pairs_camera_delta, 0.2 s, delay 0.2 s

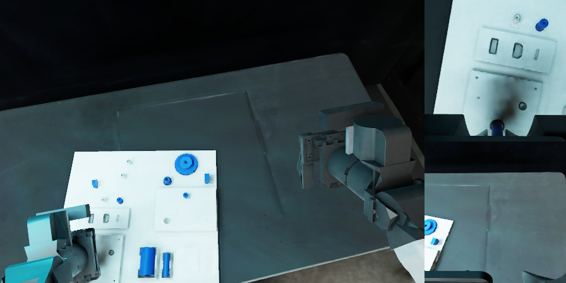R 209 46 625, -17 -32 93, 98 -18 11, 73. L -267 283 696, -7 15 99, 98 -17 10, 23. Camera 794, 1 -45 -89

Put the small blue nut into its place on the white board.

R: position x=+0 y=+0 z=+0 rotation rx=-0.1 ry=+0.0 rz=+0.0 | L: position x=+2 y=-24 z=-28 rotation rx=+7.7 ry=-1.5 rz=+1.1 grip=+1
